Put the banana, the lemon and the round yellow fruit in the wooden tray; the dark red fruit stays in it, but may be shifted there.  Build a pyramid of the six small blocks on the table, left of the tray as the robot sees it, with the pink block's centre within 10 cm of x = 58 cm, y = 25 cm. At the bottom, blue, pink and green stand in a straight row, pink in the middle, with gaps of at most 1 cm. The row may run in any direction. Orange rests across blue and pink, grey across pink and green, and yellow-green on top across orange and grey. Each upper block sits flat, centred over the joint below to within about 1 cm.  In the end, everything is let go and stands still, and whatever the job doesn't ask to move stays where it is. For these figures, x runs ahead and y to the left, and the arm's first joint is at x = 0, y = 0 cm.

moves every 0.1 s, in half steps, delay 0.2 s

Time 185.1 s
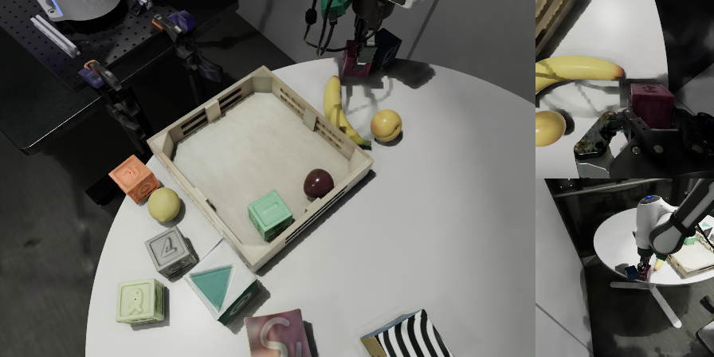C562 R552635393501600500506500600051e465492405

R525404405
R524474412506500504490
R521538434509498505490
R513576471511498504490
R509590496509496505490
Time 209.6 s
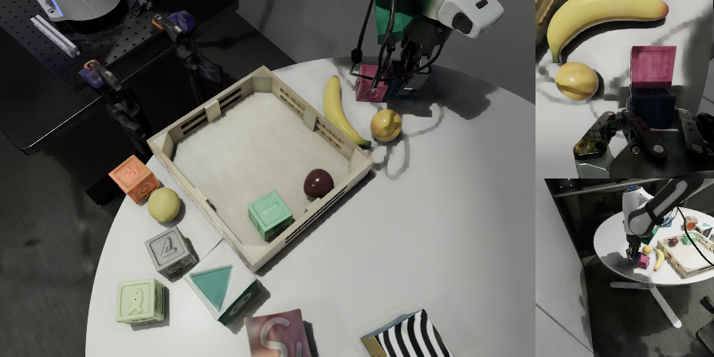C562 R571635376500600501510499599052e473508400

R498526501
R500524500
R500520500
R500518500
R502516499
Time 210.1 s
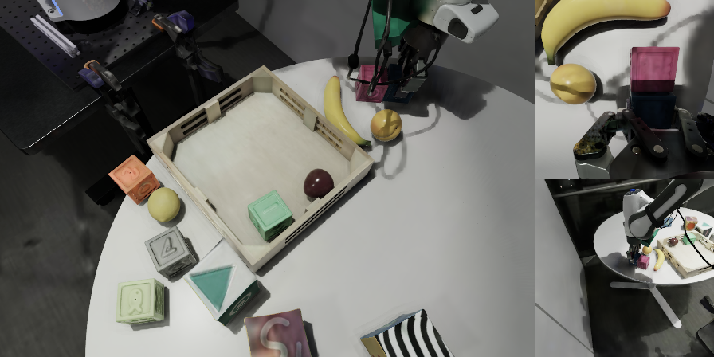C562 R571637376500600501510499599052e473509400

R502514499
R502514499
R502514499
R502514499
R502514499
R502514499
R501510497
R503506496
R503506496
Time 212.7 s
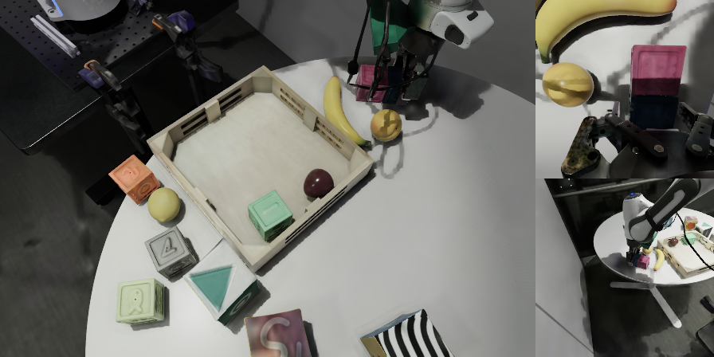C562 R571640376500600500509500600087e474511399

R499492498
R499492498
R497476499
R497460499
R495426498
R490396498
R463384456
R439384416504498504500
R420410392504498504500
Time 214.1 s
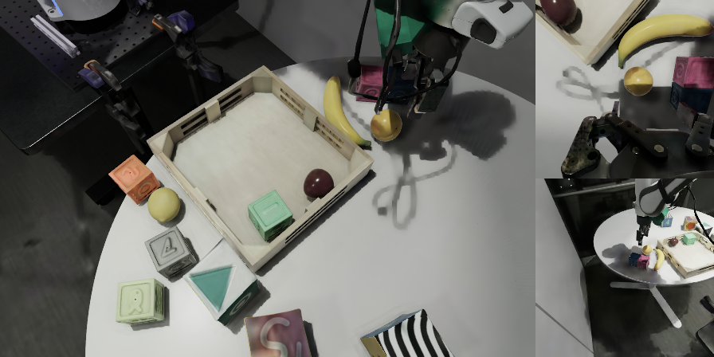C562 R564622350501600497508503600087e466502393

R484504521507498501500
R489500523507498501500
R492498520506498499500
R491496518506498499500
R491496518506498499500
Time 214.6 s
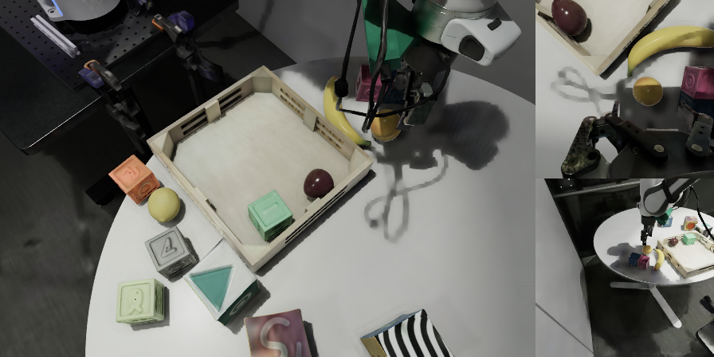C562 R561623349499600498508503600087e464502391

R493496517506498499500
R493496517506498499500
R493496517506498499500
R493496517506498499500
R493496517506498499500
R492496515506500499500
R493494512
R493492508
R494490505
R493490504
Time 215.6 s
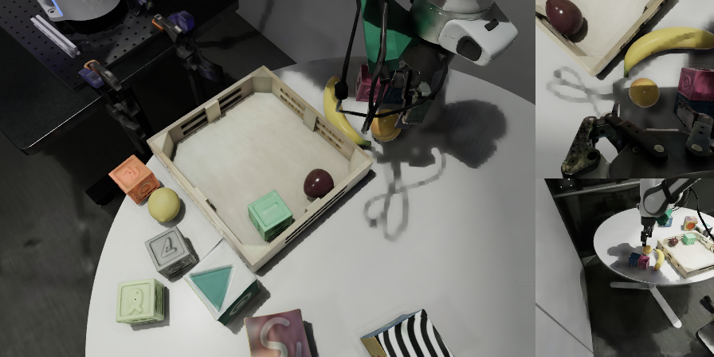C562 R561624350499600499507501600087e464502391

R495490503
R495490503
R495490503
R496490504
R496490504
R495490503
R495490503
R495490503
R495492503
R495494503
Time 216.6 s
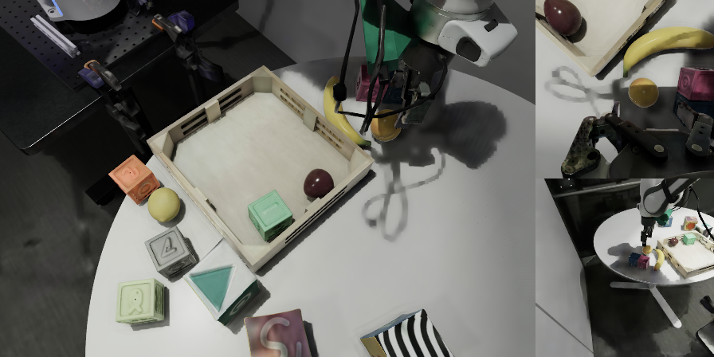C562 R561624351500600500507500600087e464501391

R495496503
R496498502
hold
hold
hold
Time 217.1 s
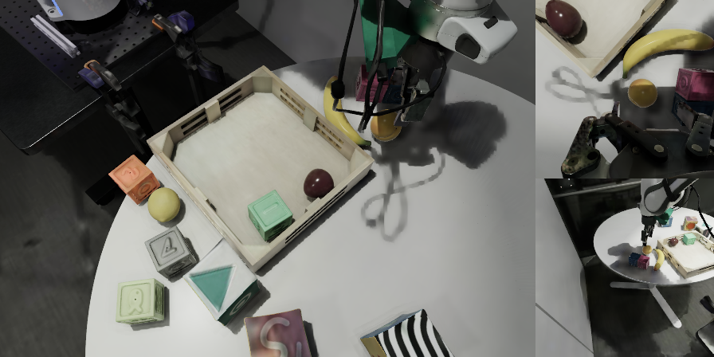C562 R560623351500600500507500600087e464500391

R501514502
R501528502500498500500
R503546501
R506560499
R509556496
R510560493
R511556490
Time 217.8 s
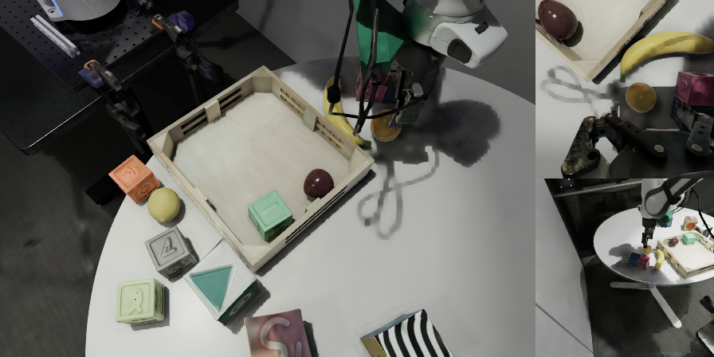C562 R559627352499600501507499600087e464501391

R512552488
R513548487
R515542486
R517540485
R517538485
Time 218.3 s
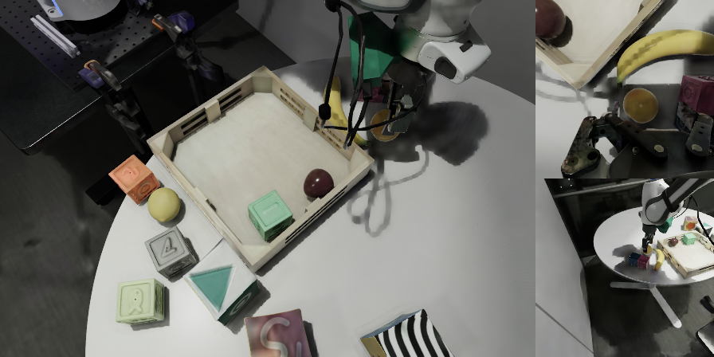C562 R558633353500600502507498600087e465505390

R518538482
R518538482
R518532482
R518528482
R519524484
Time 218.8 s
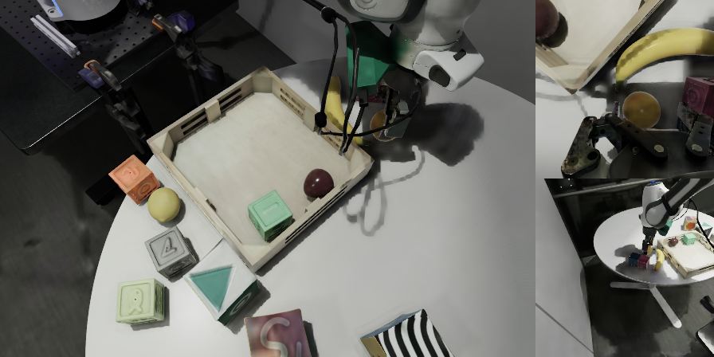C562 R558637353500600503507497600087e466506389

R519520484494498501500
R517520485494498501500
R517520485494498501500
R517520485494498501500
R517520485494498501500
R517520485494498501500
R515520486
R513514487
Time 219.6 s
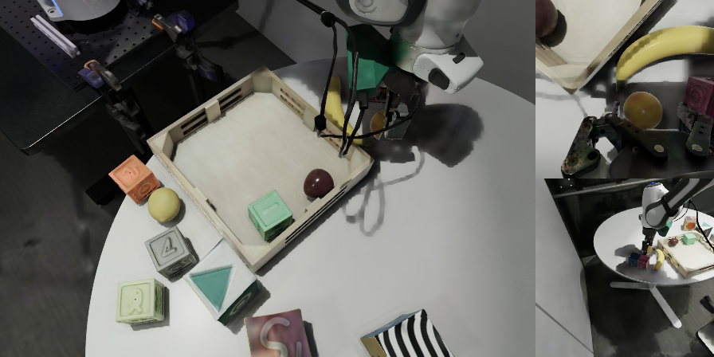C562 R559638353500600502507498600087e467508389

R509508491
R505500491
R503496492
R501494493
R499494494
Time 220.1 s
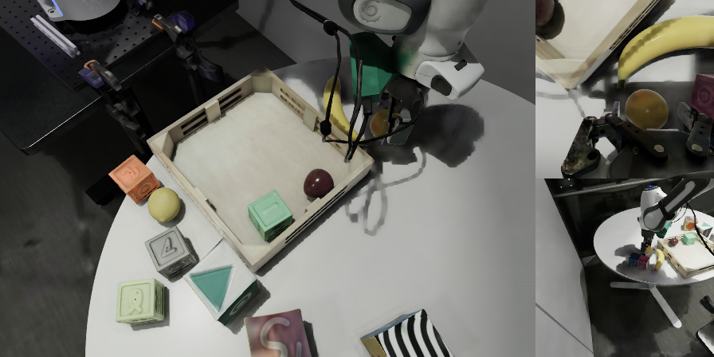C562 R560640352500600501507499600087e468510389

R499496494
R499496494
R499496494
R499496494
R499496494
R498496496
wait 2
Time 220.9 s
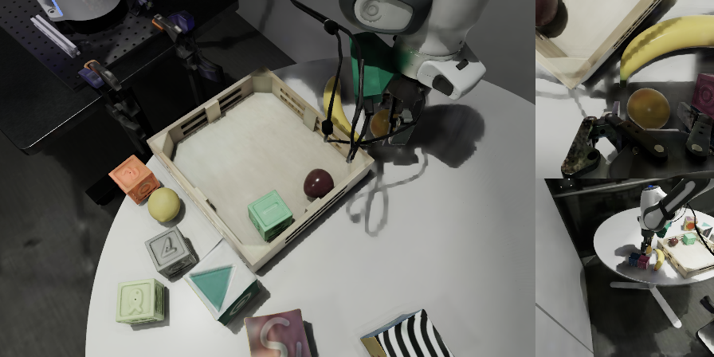C562 R560640351500600501506500600087e468510389

hold
R498498501500502500460
R498498501500502500460
R498498501500502500460
R498498501500502500460
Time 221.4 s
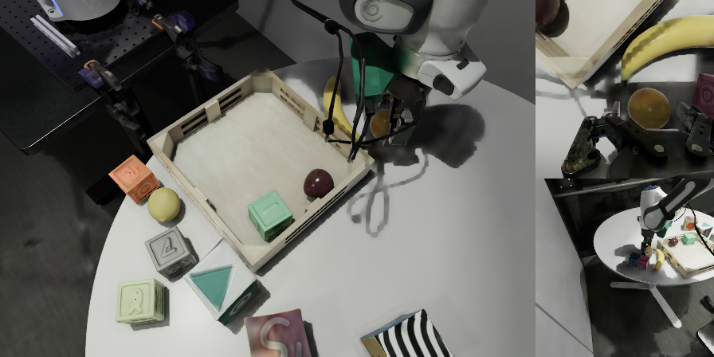C562 R560640351500600500506500600078e468510389

R496500502500502500460
R496500502500502500460
R496500502500502500460
hold
hold
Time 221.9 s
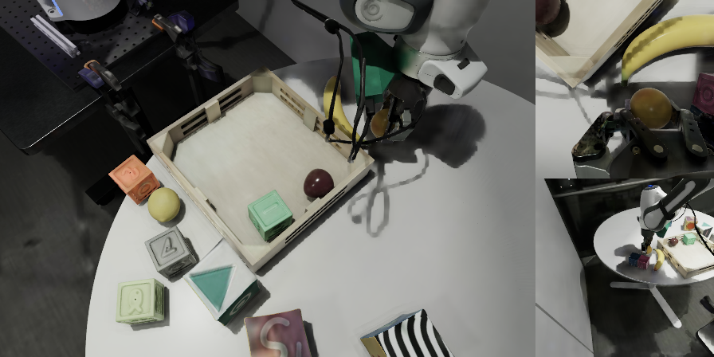C562 R561639351500600500506500600057e468510389

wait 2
R496486502
R496472502
R494444501
R491416500
R466384499
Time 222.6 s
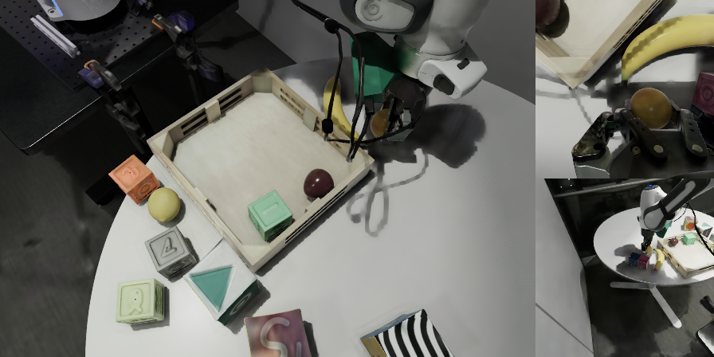C562 R561639351500600500506500600057e467508389

R437364498
R386376494504500504490
R344396492506498504490
R313438492506496504490
R301472491507496501490
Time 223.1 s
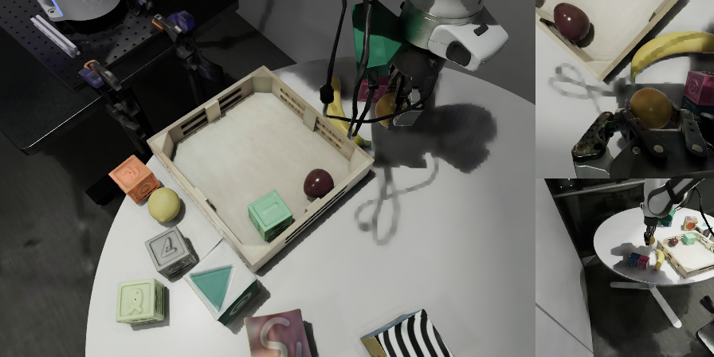C562 R556622347501600497508503600057e461498391

R303502494506496499490
R310520495506496499490
R319528495505496497490
R325530493504498496490
R341528489
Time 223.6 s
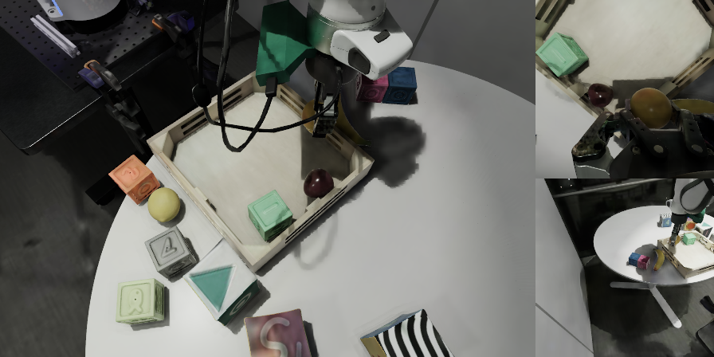C562 R518623341498600499507501600057e445483390

R353526488
R381520489
R402518490
R428516493
R444516494
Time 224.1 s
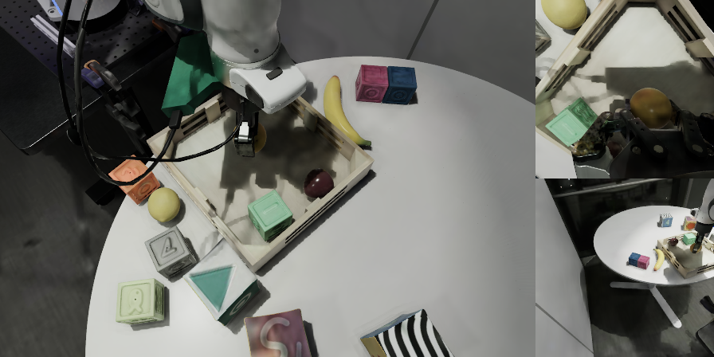C562 R494631338499600500508500600057e437480388

R467516496
R480520496
R493520495
R497522495
R500520491
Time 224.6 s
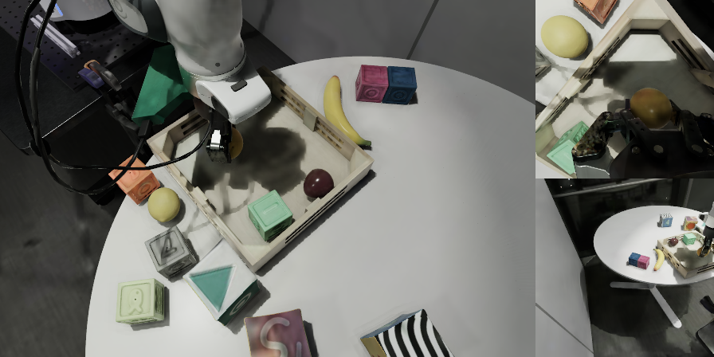C562 R485635338499600500509500600057e435480386

R500518491500494500490
R502512490500494500490
R503508487500494500490
R505504487497494499490
R505502487497494499490
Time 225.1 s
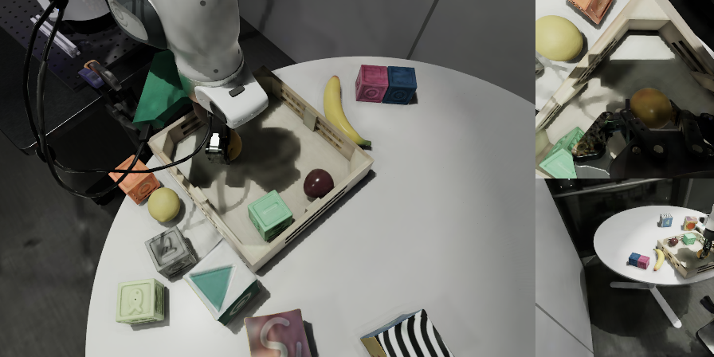C562 R484638339499600501509499600057e436481384

R505504487
R503504487
R503504487
R503504487
R503504487
R504504489
R504504489
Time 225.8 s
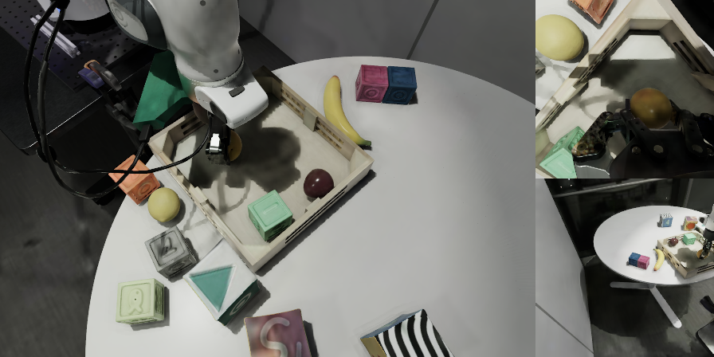C562 R484638338500600500508500600057e436481384

R505502491
R505502493
R505502493
R504502494
R504502494
R504502494
R504502494
R504500494
R504500496
R503500496
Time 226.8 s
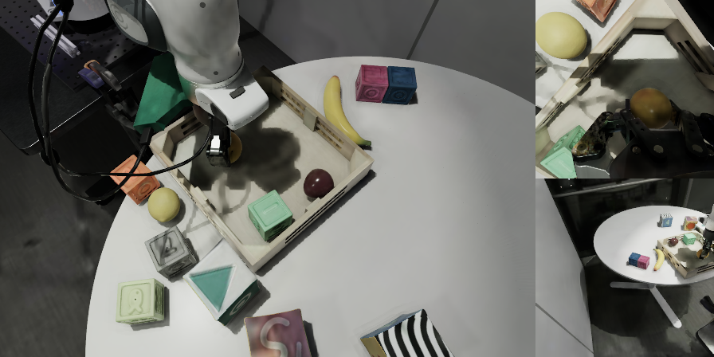C562 R484638337500600500507500600057e436482384

hold
hold
hold
R500500500502500499524
R500500500502500499524
R500500500502500499524
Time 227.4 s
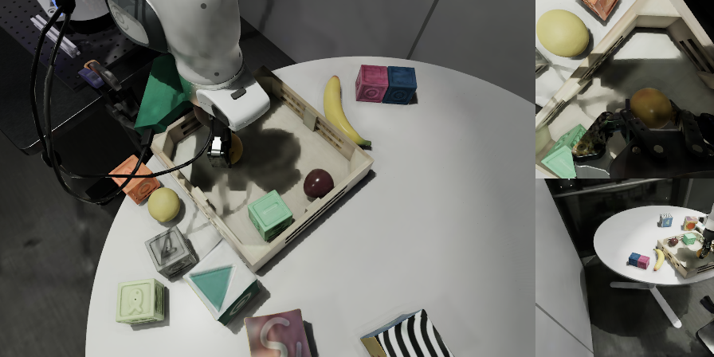C562 R485638337500600500506500600057e436482384

R500500500502500499517
hold
hold
hold
hold
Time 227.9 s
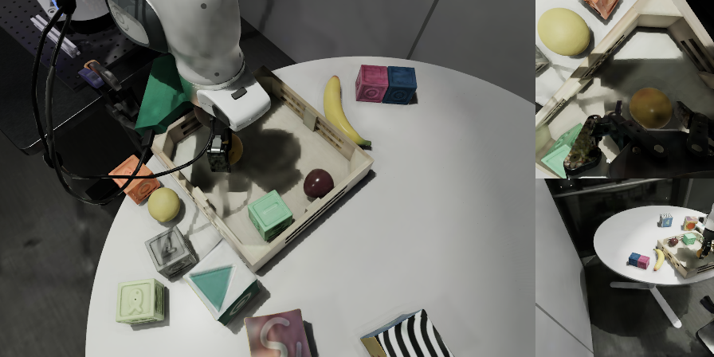C562 R485638336500600500505500600080e436482384

hold
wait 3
R502484504
R503468505
R505436506501506502500
R507406510501510502500
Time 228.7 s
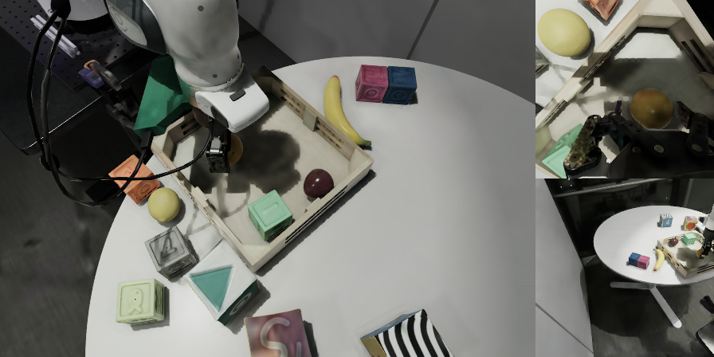C562 R485638336501600500506500600080e436481385

R530380525499534503500
R553368543499556503500
R576386563498578505500
R592412577498590505500
R601444582500596504500
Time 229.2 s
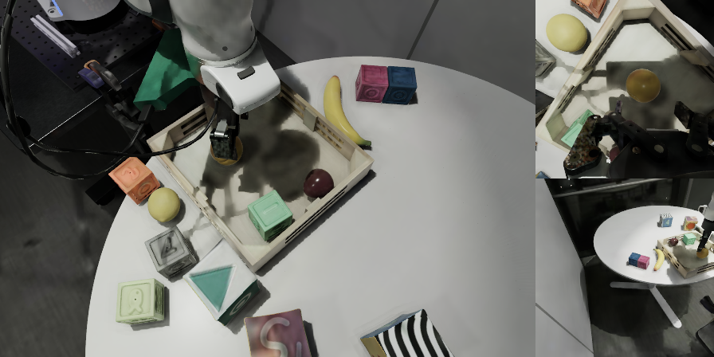C562 R493623339502600501527499596080e434476391

R600468576499600503500
R597484566499602503500
R596492560500604504500
R600504558500604504500
R606512557500604504500
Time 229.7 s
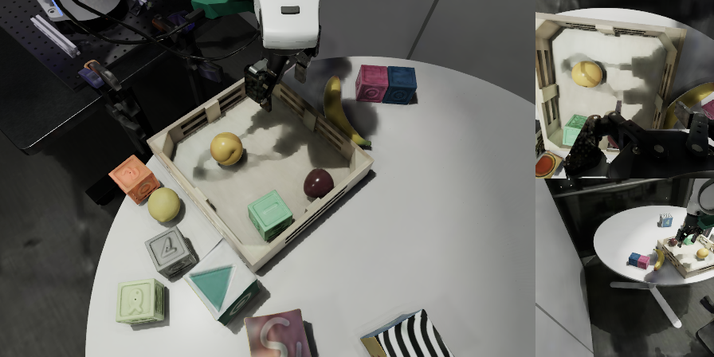C562 R513616354502600500578498563080e440474401

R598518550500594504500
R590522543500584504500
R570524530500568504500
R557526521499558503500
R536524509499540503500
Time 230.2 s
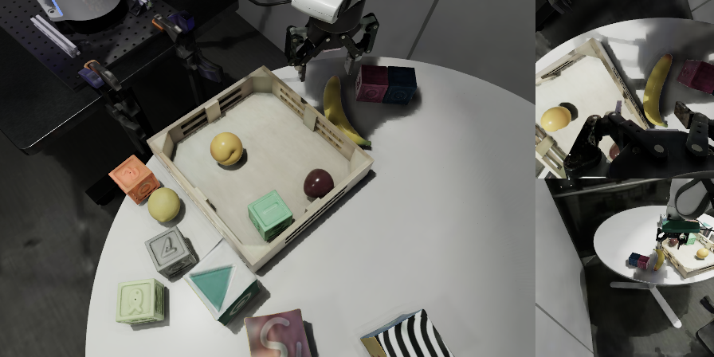C562 R530618365501600501599498516080e449478404

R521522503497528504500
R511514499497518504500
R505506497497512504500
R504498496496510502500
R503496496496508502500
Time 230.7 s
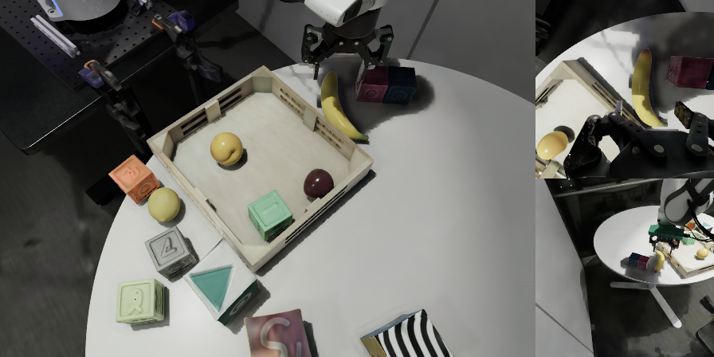C562 R536623367501600501600499497080e455482404

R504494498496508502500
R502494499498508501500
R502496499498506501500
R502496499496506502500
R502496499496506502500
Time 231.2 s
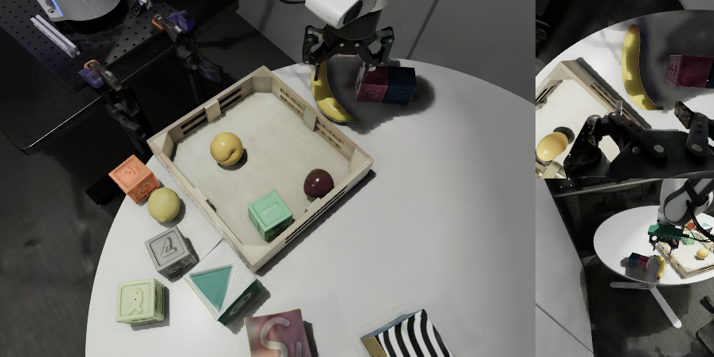C562 R536623367501600501600499496080e455483404

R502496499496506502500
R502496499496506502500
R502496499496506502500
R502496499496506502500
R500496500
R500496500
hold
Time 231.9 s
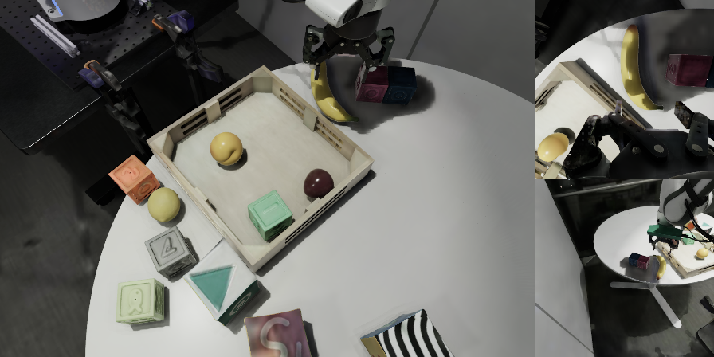C562 R536623367501600501600499495080e455483405

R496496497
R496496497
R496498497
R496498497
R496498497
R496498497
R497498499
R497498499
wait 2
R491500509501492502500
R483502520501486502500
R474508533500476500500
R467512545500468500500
